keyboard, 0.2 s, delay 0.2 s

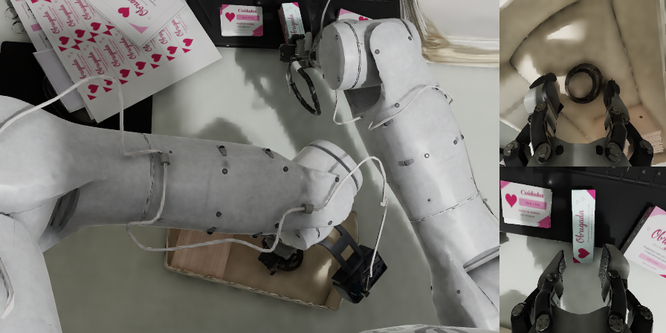R 227 819 398, -10 89 44, 98 0 21, 49. L 204 832 91, 14 98 -13, -67 0 -74, 62. Camera 854, 17 96 24, 98 -18 0

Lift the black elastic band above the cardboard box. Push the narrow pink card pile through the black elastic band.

R> x34 L> x21
